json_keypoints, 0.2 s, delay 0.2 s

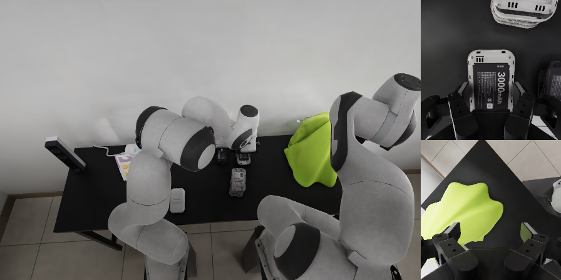R 241 -461 351, 2 -2 -100, -72 70 -3, 85. L 407 -136 41, -2 -2 -100, 1 100 -2, 59. Camera -169 33 1129, 52 -1 -85, -6 -100 -2
{"right": {"points": [238.6, -458.6, 470.8, 278.7, -497.6, 352.4, 203.4, -424.5, 349.4]}, "left": {"points": [409.3, -134.1, 161.0, 407.4, -96.3, 40.3, 406.7, -175.7, 41.6]}}

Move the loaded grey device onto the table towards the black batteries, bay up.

{"right": {"points": [238.4, -458.9, 470.9, 278.4, -497.9, 352.4, 203.2, -424.7, 349.5]}, "left": {"points": [417.5, -136.9, 144.5, 416.7, -117.3, 24.5, 417.0, -156.8, 24.5]}}
